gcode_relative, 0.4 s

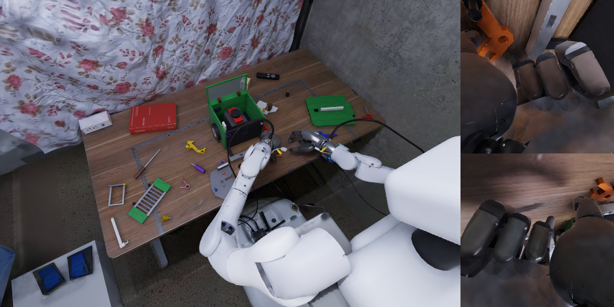R 427 -191 34, 27 44 -86, -86 52 -1, 39, tips -66 -137 233, -65 -187 232, -25 -142 141, -5 -144 132, 11 -151 128. L 440 -100 12, 1 -1 -100, 86 -52 2, 45, tips -73 138 217, -76 196 221, -35 149 126, -22 154 116, -3 163 109. Camera 30 341 963, 46 -23 -86, -45 -89 0

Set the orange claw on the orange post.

T1 G91 G1 X0.0 Y0.0 Z0.0 A0.0 B0.0 C0.0 S41.8
T2 G91 G1 X-0.2 Y0.3 Z-1.9 A0.1 B-0.2 C-0.5 S0.0
T2 M100 (thumb) 4.8 9.6 -2.2
T2 M100 (index) 5.2 -11.1 -1.7
